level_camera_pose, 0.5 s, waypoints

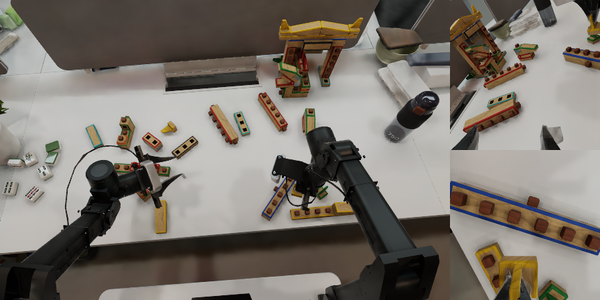R 197 787 283, -19 98 6, 31 1 95, 5. L -149 721 320, 89 15 44, 33 46 -82, 44. Camera 903, -2 89 46, 100 2 0
R549697321481598506531501595005 L463680330589515544533546418044

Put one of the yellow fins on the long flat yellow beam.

R551707308474597499492499600000 L463680330589515544533546418045
